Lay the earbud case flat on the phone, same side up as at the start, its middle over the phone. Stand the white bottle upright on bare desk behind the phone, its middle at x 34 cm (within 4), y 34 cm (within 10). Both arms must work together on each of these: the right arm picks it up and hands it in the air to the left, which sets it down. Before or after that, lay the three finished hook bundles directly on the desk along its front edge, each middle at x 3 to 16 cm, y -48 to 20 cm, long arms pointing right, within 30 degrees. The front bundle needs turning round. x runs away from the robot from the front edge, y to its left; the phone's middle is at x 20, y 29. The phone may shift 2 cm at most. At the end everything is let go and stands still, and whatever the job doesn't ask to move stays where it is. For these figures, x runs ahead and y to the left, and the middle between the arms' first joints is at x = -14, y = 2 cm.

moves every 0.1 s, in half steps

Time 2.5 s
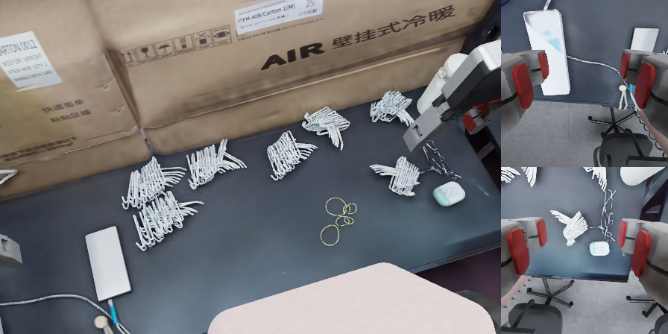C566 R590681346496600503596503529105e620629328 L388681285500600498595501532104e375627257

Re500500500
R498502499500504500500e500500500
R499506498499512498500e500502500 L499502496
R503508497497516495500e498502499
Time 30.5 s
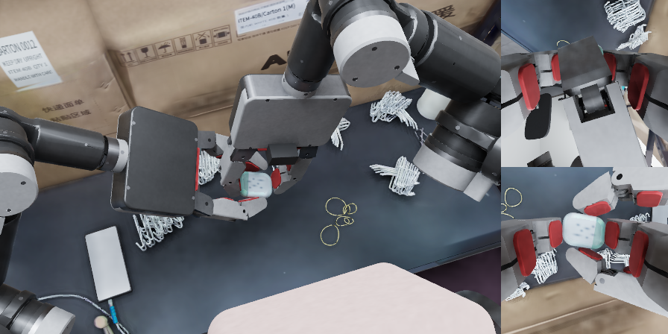C566 R503679320480597486403479488055e572611321 L504680321573568510505481598041e414647266

hold
hold
hold
L500500500500500500505
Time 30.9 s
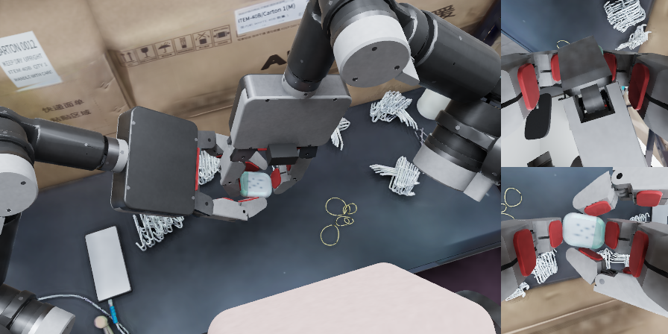C566 R503679320480597486403479488055e572611321 L504680321573568510505481598038e414647266

hold
L500502500500500500509
hold
L500500500500500500507
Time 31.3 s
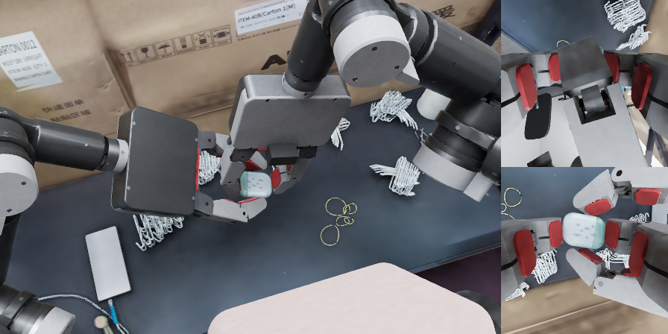C566 R503679320480597486403479488055e572611321 L504680321573568510505481598038e414647266

hold
hold
hold
hold
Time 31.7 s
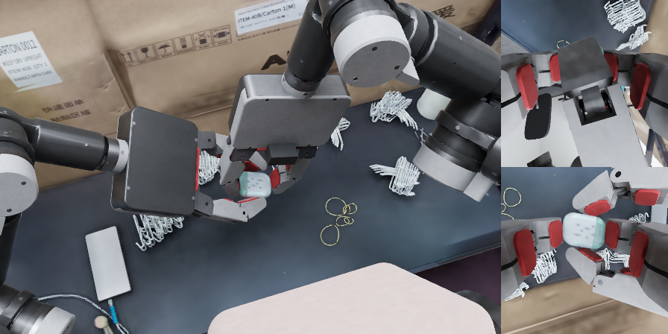C566 R503679320480597486403479488055e572611321 L504680321573568510505481598038e414647266

L500500500500500500506
hold
L500500500500500500509
hold
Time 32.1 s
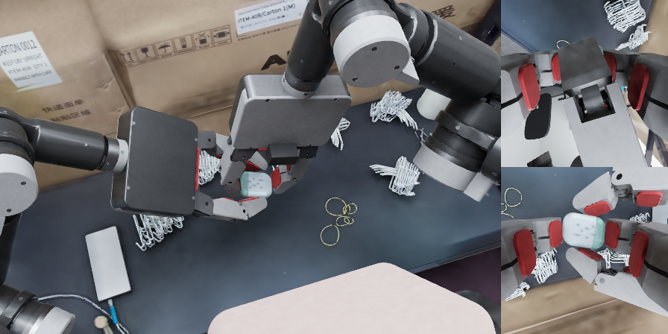C566 R503679320480597486403479488055e572611321 L504680321573568510505481598038e414647266

hold
hold
L500500500500500500495
hold
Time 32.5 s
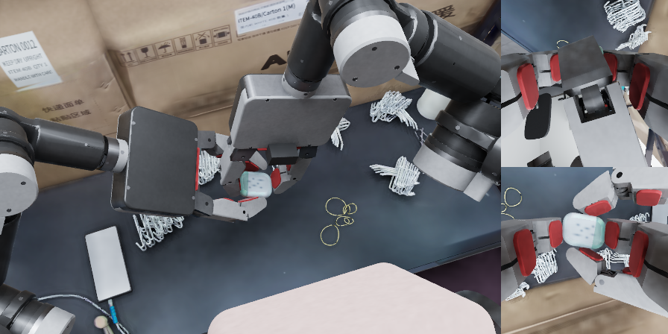C566 R503679320480597486403479488055e572611321 L504680321573568510505481598033e414647266

hold
L500500500500500500507
hold
L500500500500500500509
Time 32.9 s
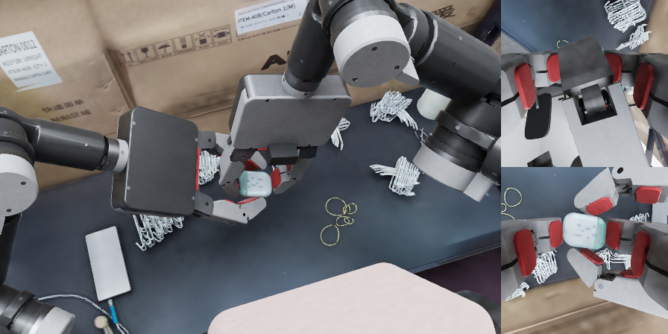C566 R503679320480597486403479488056e572611321 L504680321573568510505481598034e414647266

hold
L500500500500500500505
hold
hold
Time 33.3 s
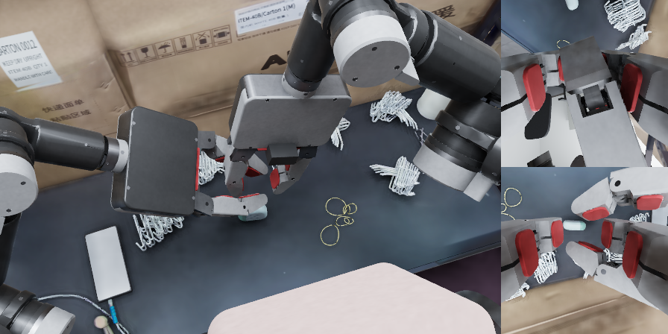C566 R503679321480597487403479488056e572611321 L504680321573568510504481598030e414647266

hold
L500500500500500500506
hold
hold
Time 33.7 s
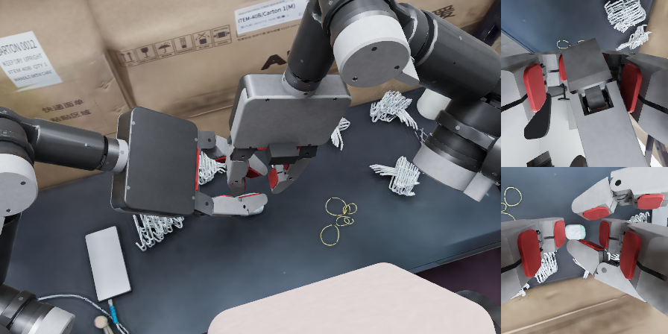C566 R503679321480597487403479488054e572611321 L504680321573568510504481598032e414647266

hold
hold
hold
hold
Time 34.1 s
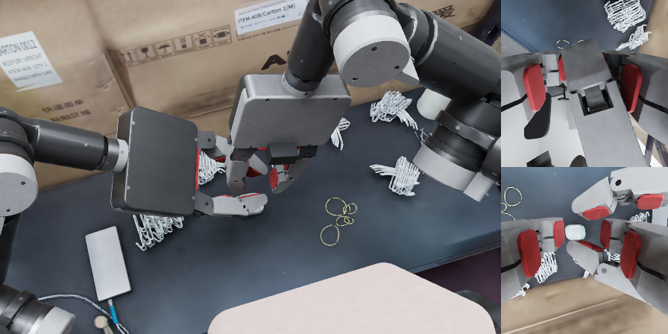C566 R503679321480597487403479488055e572611321 L504680321573568510504481598032e414647266

hold
hold
hold
hold
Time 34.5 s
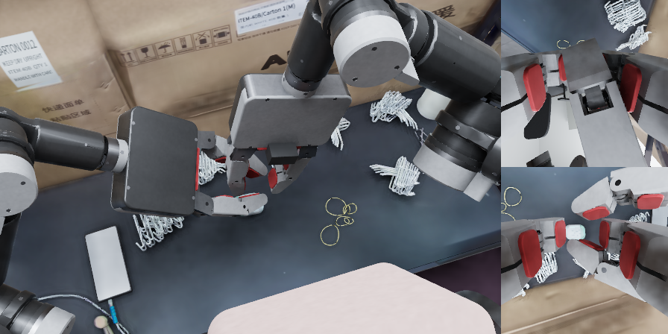C566 R503679321480597487403479488054e572611321 L504680321573568510504481598031e414647266

hold
hold
hold
hold
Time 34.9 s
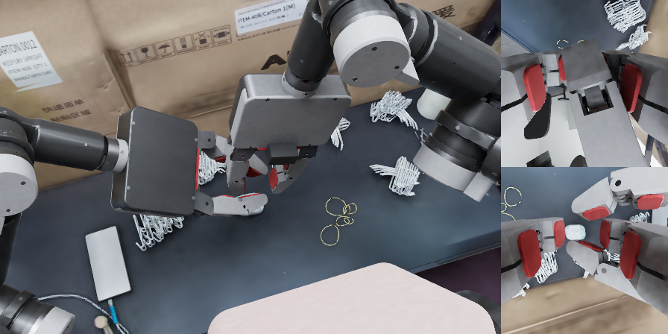C566 R503679321480597487403479488056e572611321 L504680321573568510504481598034e414647266

hold
hold
hold
hold
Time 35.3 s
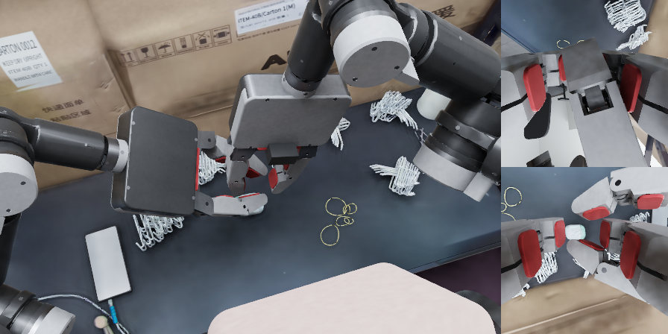C566 R503679321480597487403479488055e572611321 L504680321573568510504481598031e414647266

hold
hold
hold
hold
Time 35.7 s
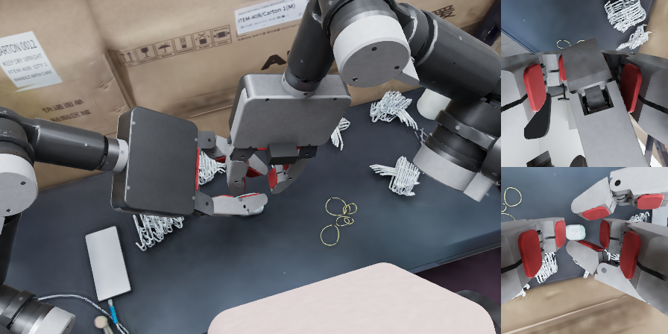C566 R503679321480597487403479489055e572611321 L504680321573568510504481598033e414647266

hold
hold
hold
hold
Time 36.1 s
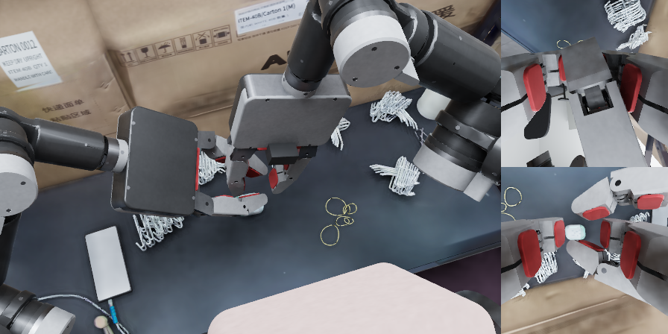C566 R503679321480597487403479488055e572611321 L504680321573568510504481598032e414647266

hold
hold
hold
hold
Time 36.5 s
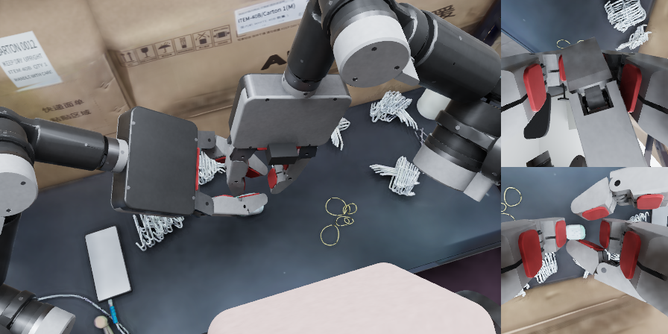C566 R503679321480597487403479489055e572611321 L504680321573568510504481598033e414647266

hold
hold
hold
hold
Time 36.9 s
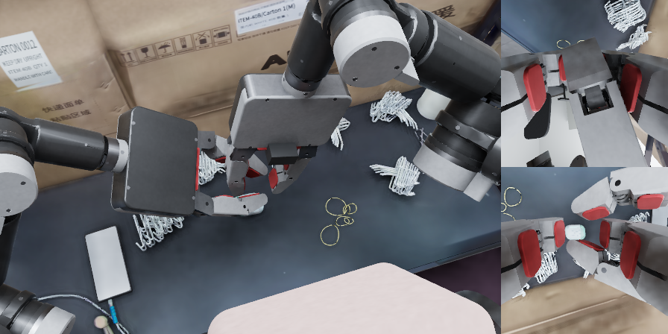C566 R503679321480597487403479489055e572611321 L504680321573568510504481598032e414647266

hold
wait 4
R499500502500500500540 L500500500500500500540
R499500502500500500540 L500500500500500500540
R500500500500500500527 L500500500500500500540
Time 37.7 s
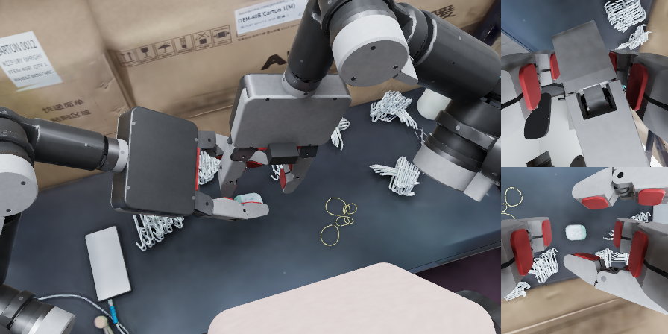C566 R504680321481597486403479489098e572611321 L504680321573568510504481598079e414647266

R500500500500500500513 L500500500500500500534
R500500500500500500505 L501500498500500500518
hold
hold
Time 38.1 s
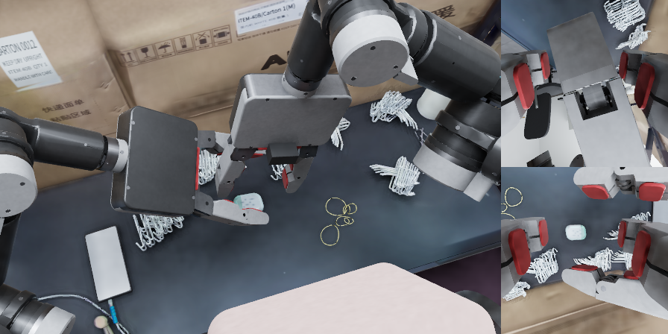C566 R504680321481597486403479489106e572611321 L504679321573568510504481598105e414647266

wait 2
L492492500
L484484499
L480480498
L478480498
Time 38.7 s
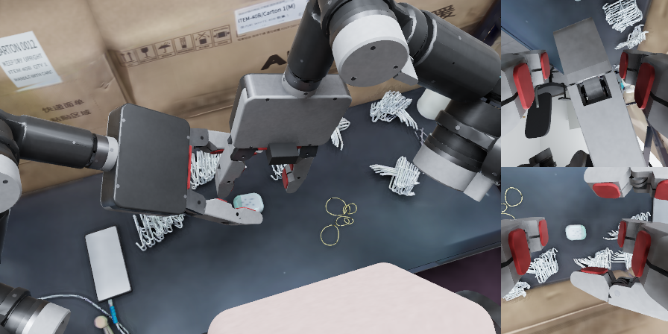C566 R504680321481597486403479489106e572611321 L501677320573568510505481598105e412646267

Re509486505 L478480498
Re510484507 L484486499
R503500503 L484486499
L482482497
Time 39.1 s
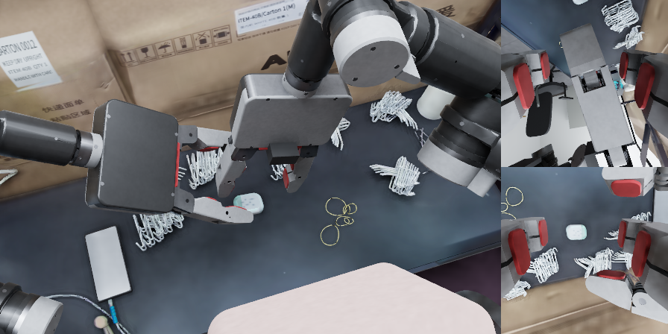C566 R504680321481597487403479488106e573610322 L497673320573568510505481598105e410644267

L480480498
L480480498
L480480498
L484484499
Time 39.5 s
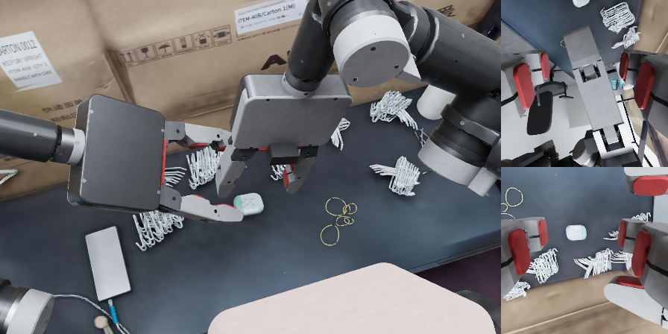C566 R504680321481597486403479488106e573610322 L493669320573568510505481598105e408642268

L484484499
L482482497
L480482498
L482484499
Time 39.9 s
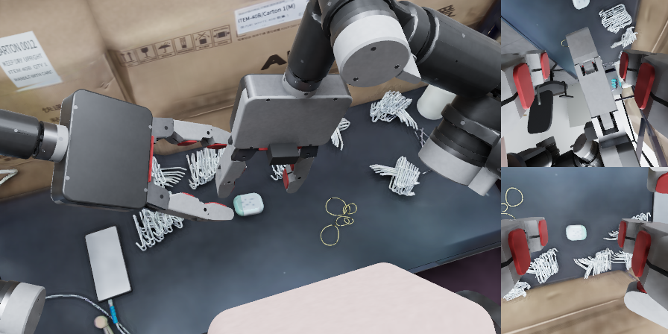C566 R504680321481597486403479488106e573609322 L489666319573568510505481598105e406639268

L484484499
L486486498
Re504490501 L488488499
Re504490501 L490490499
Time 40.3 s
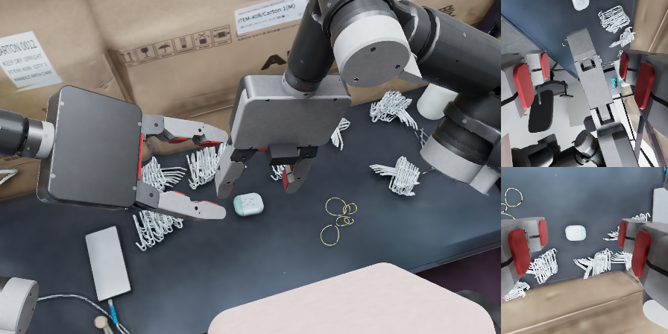C566 R504679320481597486403479488106e574609322 L486663319573568510505480598105e404638269

L490492499
L490492499
L490492499
L492492500
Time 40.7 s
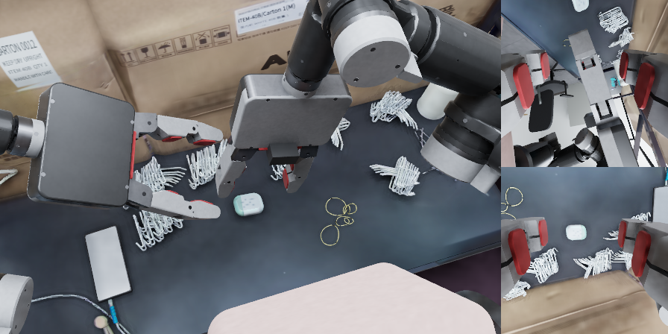C566 R504680321481597487403479488106e574609322 L484661318573568510505480598105e403636269

L492494500
L494494498
L494494500
L494494500
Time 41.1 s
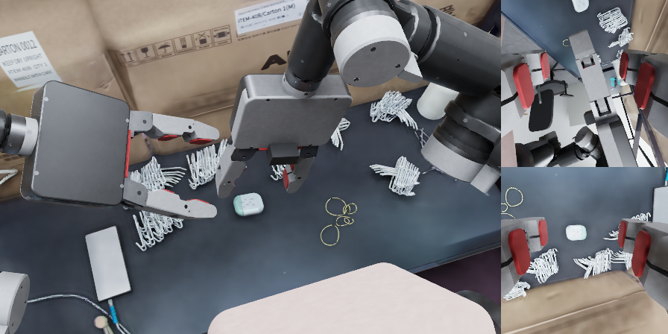C566 R504679321481597486403479488106e574608322 L483660318573568510504480598105e402635269

L494496498
L496496499
L496496499
L496498501
